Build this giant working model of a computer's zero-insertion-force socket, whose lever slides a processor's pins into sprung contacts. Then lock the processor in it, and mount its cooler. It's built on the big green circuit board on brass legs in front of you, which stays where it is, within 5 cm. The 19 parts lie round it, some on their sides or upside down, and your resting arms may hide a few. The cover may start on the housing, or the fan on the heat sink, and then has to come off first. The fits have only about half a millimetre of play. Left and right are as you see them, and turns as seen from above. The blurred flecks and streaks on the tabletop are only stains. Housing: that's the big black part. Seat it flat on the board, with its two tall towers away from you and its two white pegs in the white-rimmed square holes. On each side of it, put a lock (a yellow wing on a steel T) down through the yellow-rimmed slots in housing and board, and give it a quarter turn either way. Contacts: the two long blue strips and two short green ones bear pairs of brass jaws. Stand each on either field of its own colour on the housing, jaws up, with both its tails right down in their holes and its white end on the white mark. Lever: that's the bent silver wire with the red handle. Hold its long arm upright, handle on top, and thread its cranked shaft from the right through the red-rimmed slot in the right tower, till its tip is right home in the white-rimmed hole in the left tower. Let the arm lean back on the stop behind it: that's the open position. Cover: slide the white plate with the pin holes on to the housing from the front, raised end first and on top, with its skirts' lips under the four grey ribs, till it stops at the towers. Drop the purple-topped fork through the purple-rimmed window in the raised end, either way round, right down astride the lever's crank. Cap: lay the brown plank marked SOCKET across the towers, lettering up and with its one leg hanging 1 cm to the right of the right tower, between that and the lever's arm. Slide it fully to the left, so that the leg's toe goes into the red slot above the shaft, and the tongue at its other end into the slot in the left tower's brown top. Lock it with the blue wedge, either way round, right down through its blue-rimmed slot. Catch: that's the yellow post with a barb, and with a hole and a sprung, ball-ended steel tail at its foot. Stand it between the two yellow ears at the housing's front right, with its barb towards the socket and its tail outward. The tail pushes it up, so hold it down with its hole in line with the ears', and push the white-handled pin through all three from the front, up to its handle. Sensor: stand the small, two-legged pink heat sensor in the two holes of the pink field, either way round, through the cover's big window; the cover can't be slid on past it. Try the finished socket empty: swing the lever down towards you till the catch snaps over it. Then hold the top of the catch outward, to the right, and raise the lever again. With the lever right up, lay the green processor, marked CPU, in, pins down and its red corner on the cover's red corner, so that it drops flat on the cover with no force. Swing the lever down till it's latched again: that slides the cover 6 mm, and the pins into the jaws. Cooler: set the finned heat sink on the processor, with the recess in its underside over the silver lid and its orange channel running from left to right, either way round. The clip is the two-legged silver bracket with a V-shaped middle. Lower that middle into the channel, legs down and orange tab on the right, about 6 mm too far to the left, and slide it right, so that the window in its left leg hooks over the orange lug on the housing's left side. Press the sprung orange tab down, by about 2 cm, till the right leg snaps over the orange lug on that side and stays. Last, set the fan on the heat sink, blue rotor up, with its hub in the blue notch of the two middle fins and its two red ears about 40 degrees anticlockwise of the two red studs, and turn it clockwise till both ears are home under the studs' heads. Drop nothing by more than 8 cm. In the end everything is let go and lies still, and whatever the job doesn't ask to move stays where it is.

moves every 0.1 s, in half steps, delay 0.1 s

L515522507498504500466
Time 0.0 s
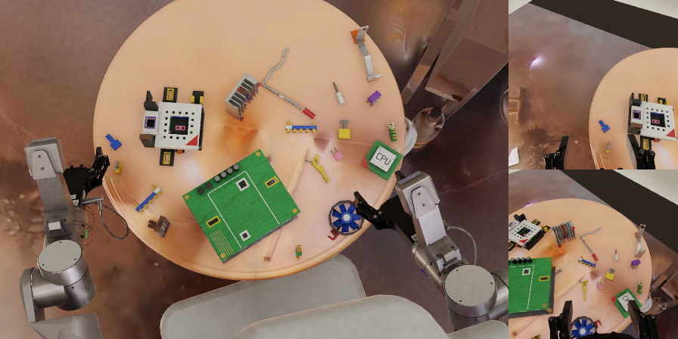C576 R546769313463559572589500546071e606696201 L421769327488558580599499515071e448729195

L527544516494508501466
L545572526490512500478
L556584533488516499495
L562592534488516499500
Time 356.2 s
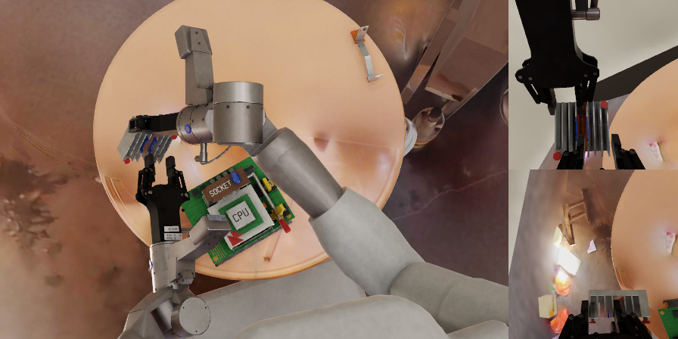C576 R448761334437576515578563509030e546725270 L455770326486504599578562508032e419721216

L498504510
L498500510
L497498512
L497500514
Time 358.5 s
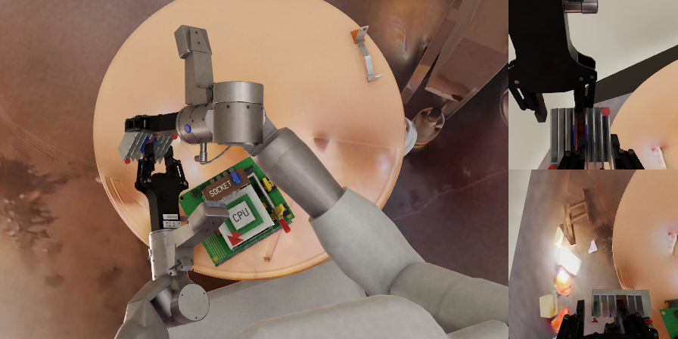C576 R448761334436576515577563509041e546725270 L455772331486505599578562508029e422723217

R502502500500500498491 L498498502
R500500500500500500494 L498496502
L498496502
hold
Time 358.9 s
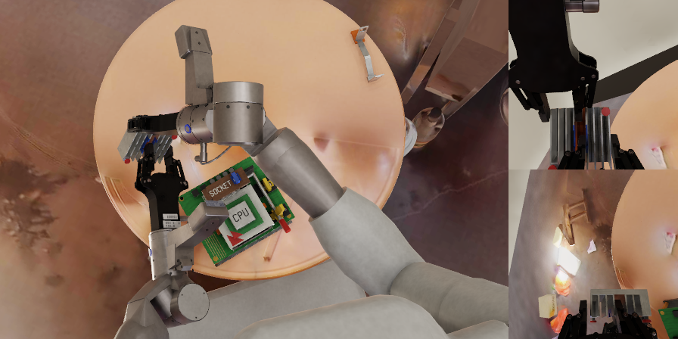C576 R448761334437576515578563509034e546725269 L455772331486505599578562508029e422723217

hold
R502496498
R507492497
R511486496
R515484499e533502526
R519480498e542502534
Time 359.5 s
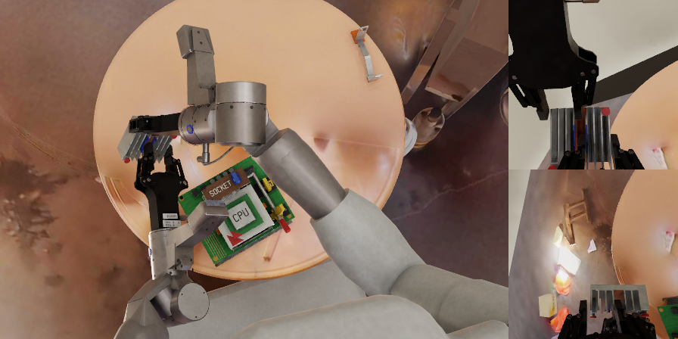C576 R449759333436576514577563508034e547725269 L454771331486505599578562508029e422723217

R524476501
R520472500
R521474498e532498521
R545488491506484501500e570500534 L510490492492506500490
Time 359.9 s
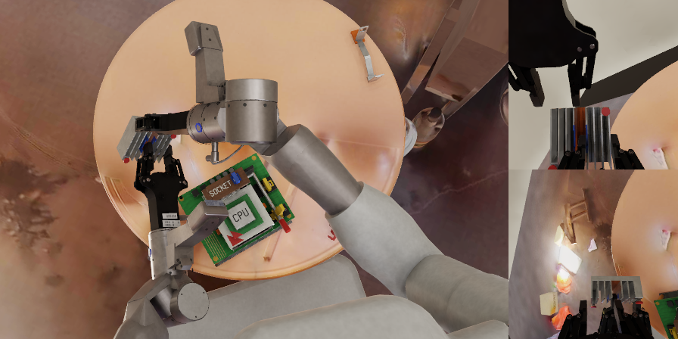C576 R453754332436576514577563509034e554726273 L454771331486505599578562508029e421722216

R570498489512468501500 L520480484484510499490
R602502484518454504500 L530466474474516496490
R620502477519442506500e648474535 L540462468468520495490
R636508479520440504500e655454538 L540464468470520495490
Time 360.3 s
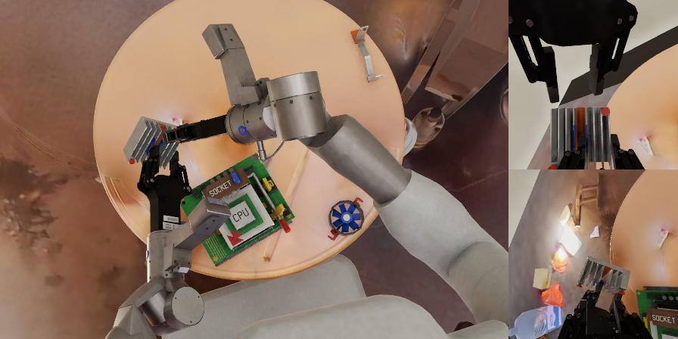C576 R467752327431572502568565535034e572724278 L459768327494520598578562492029e414718213

R638508479522440503500 L541472470470520495490
R634510476522440503500 L539482470468520495490
R640514467521434505500e652356562 L539486470468520495490e475474492
R640554467522434503500e627360555 L539490472470520495490e480480498
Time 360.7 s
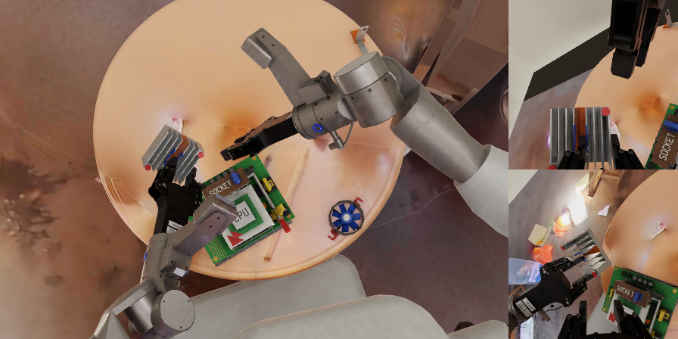C576 R487753322429569485546561564034e597714285 L467765320509544590577554466029e405710211

R644594468520436500500e594386539 L537492473470518495490
R629634471515446497500e549436519 L537494473468518497490
R605654478509460496500e511482506 L536490475470518495490
R564644488503480495500 L538490478470520495490
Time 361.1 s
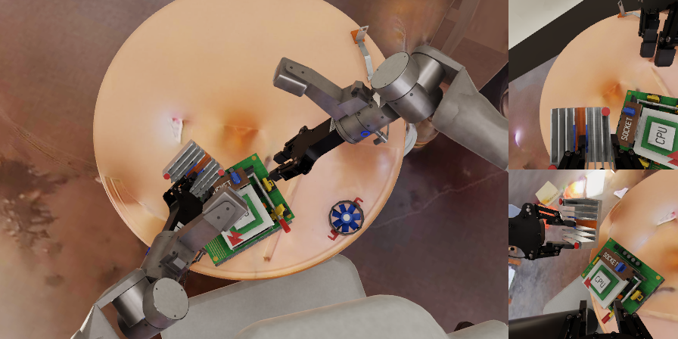C576 R507769318434569470518553583034e610700291 L475765313522564574572540443029e402706212

R532626493502486500500 L536496475470520497490
R527618488502486500500 L536506477470518495490
R529610490502488498500 L540520476470518495490
R520580492500492498500 L533542479472518498490
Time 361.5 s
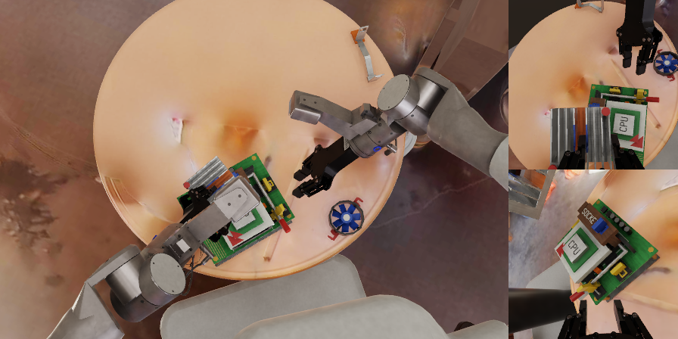C576 R515794316438570464507550586034e605704292 L483767306534578553564522426029e401705219

R513558495500496498500 L531556482474516496490
R504528499 L524566483478514497490
R503510497 L522568484480512498490
L517552487484508499490
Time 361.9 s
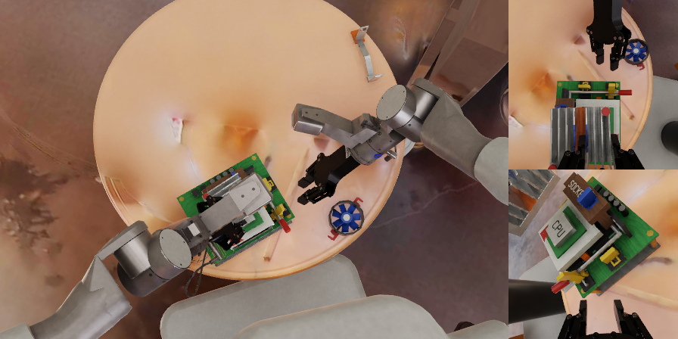C576 R517804315440571463505550587034e600708292 L489778302541585533555507417029e403706227

L514536493490506500490
L511522496494504499490
L509516498
L504518501
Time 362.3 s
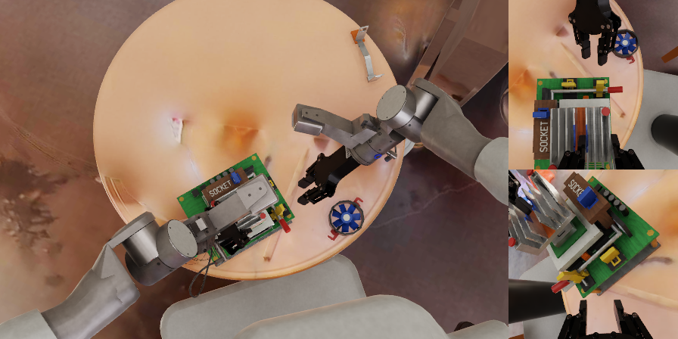C576 R517804315440571463505550587034e600708292 L491785300542587526552501414029e405707231

L504522499
L503520497
L503516497
L504508499
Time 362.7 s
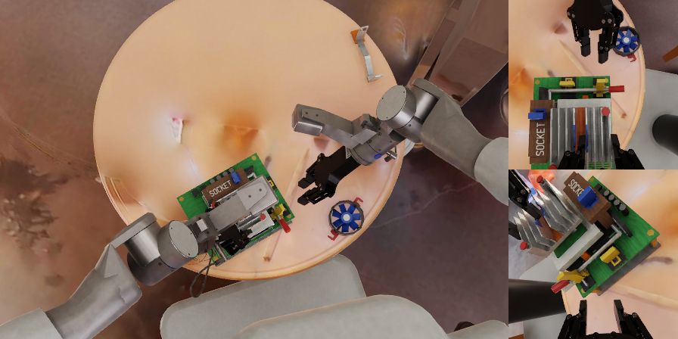C576 R517804315440571463505550587034e600708292 L491789300542587526552501414029e406708231

L504504499
L504502499
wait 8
L500502498
L498504498
L498506498
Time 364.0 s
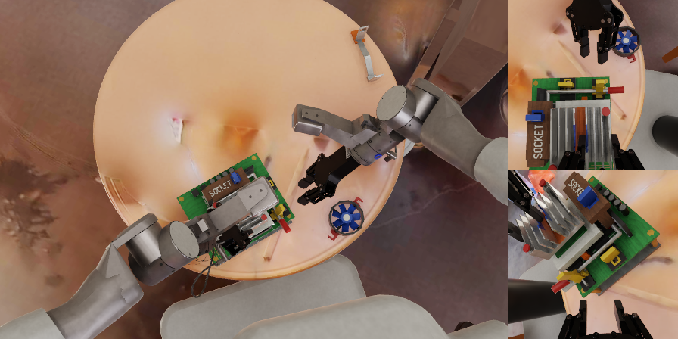C576 R517804315440571463505550587034e600708292 L492790300542587526551500414029e406708231

L498506500
L498506500
L500504500
L500504500
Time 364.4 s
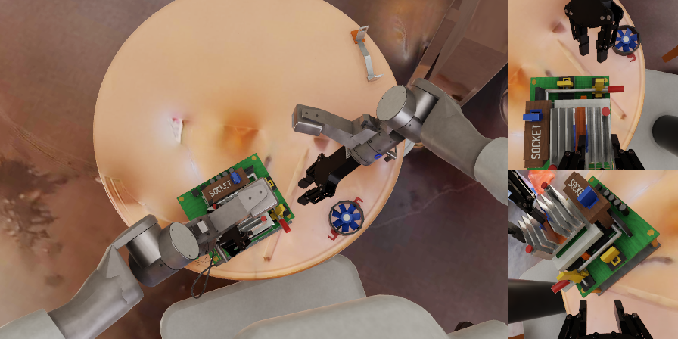C576 R517804315440571463505550587034e600708292 L491791300542587526552500414029e406708231

L500504502
L498504502
L498504500
L498504500
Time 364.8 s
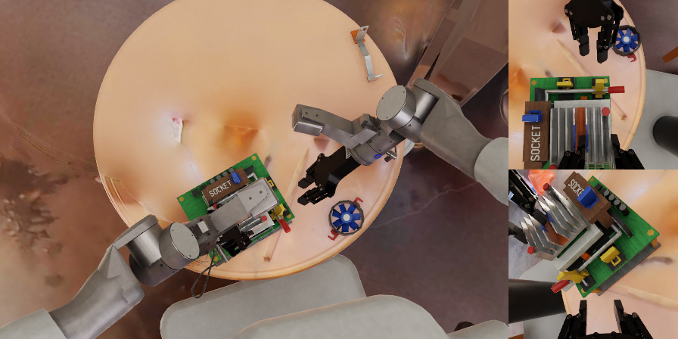C576 R517804315440571463505550587034e600708292 L492791300543587526551500414029e406709231

L498504500
L498504500
hold
hold
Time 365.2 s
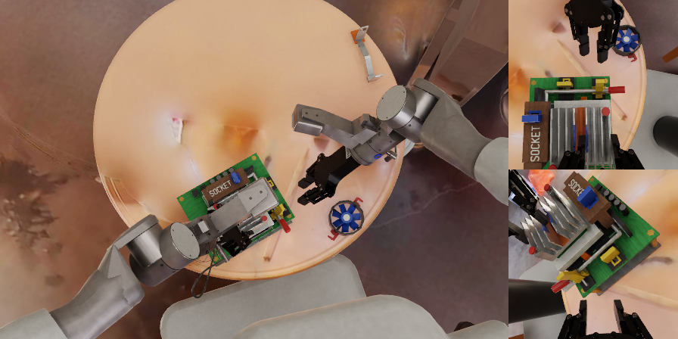C576 R517804315440571463505550587034e600708292 L492792300543587526551500414029e406709231

hold
L498500500500500502514
L498500500500500502506
hold
hold
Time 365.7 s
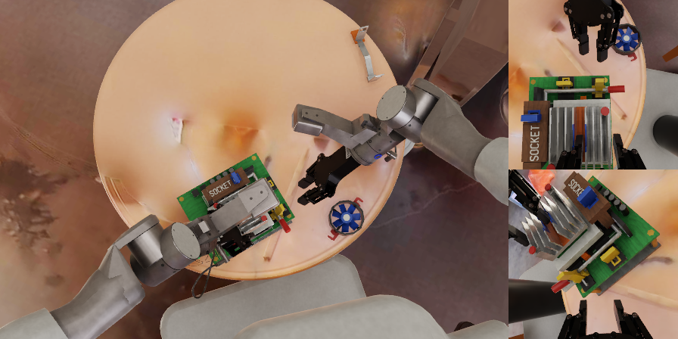C576 R517804315440571463505550587034e600708292 L492792300542587526551500414036e407709231

hold
hold
hold
R512486519507496495475 L497494497
R526472541514492491475 L495490497
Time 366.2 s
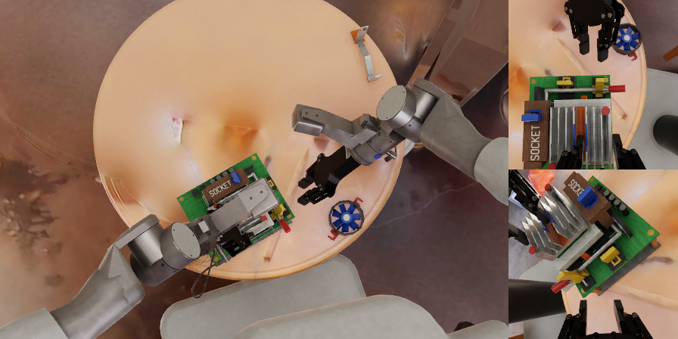C576 R517804315441571463505549587029e600707293 L491792300542587526551500414035e406709231

R544460571524488485485 L491486496
R552458587529486480500 L489482495
R556466598533484479500 L485474493
R558480599533482479500 L483470492
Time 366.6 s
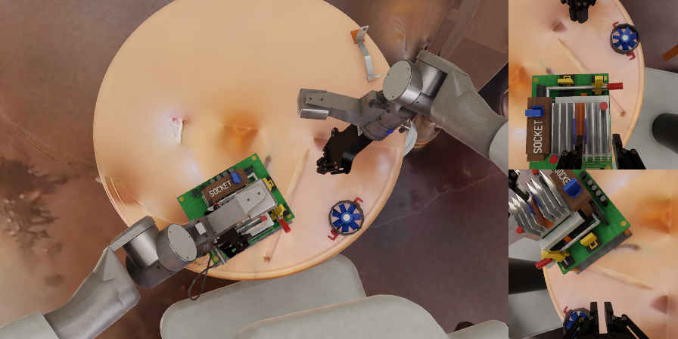C576 R526798328453583471501533594009e603700296 L490788299542587526551501414035e405707230

R560490597534482477500 L487476495
R562494600534484477500 L488482497
R562496602533484479500 L474490480500484498500
R564498600534484477500 L457496464500468498500
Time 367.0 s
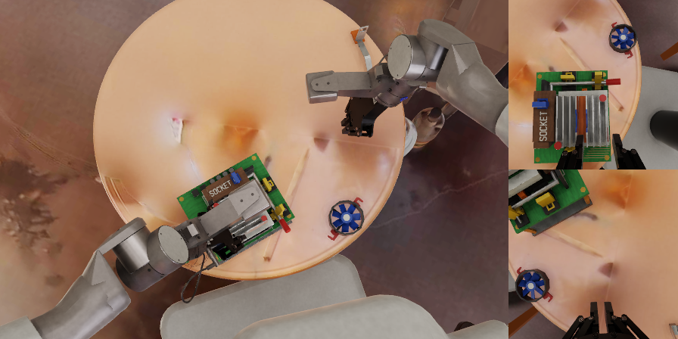C576 R539797347471595487491511599009e603695301 L487784298541587527553501415035e402705226

R562508598534484477500 L439516433498452500500
R555518594531484478500 L431528423498442498500
R550532581527486481500e470516508 L451562436497458497500
R542542569524488485500e464524504 L471588453496478499500
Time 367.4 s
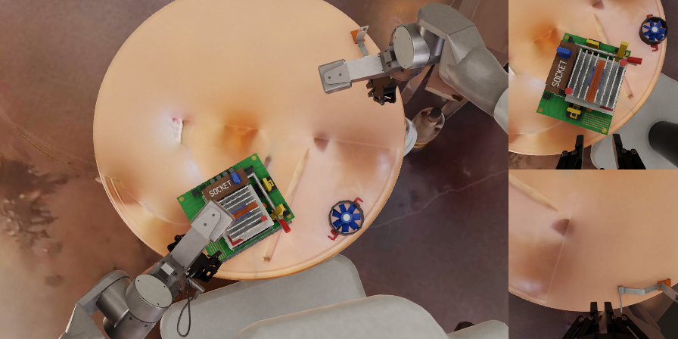C576 R552800367487599508479489597009e600693304 L475787288531586541578501437035e401705209

R529538545517494489500 L483578476496486499500
R522530529510496492500 L490558479496492499500
R509514516505498495500 L495528493
R503506505 L497512493
